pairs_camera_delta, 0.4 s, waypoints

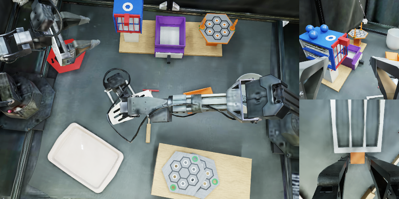R -65 38 932, -13 6 99, 86 -48 15, 26. L -160 -186 731, 87 -30 39, 42 87 -26, 65. Camera 916, 1 -30 -96

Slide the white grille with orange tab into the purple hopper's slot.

R: position x=+31 y=-29 z=-36 rotation rx=-0.6 ry=+1.8 rz=+7.7 grip=-11 | L: position x=+0 y=+0 z=+0 rotation rx=-0.1 ry=+0.1 rz=+0.2
